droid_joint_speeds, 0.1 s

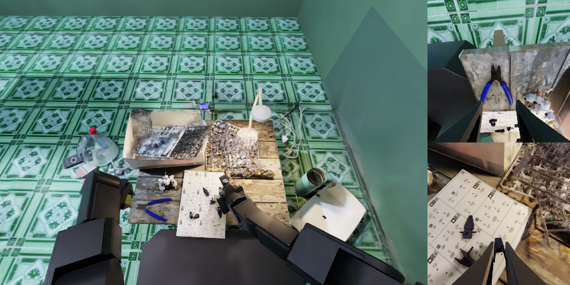R joints -7 8 55 -54 -23 -12 6, 435 -10 53, 60 38 -70, 52 -86 -2, 13. L joints 6 -7 17 65 38 60 -67, 386 332 89, -2 -24 -97, 100 -9 1, 41. Torso joints 160. Base. Camera 219 25 798, 50 0 -86, 0 -100 0

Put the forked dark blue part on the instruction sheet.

[-0.11, -0.07, 0.04, 0.37, 0.00, 0.19, -0.12, 1.00, 0.00, 0.00, 0.00, 0.00, 0.00, 0.00, 0.00, 0.58, 0.000, 0.000, 0.000, 0.00]
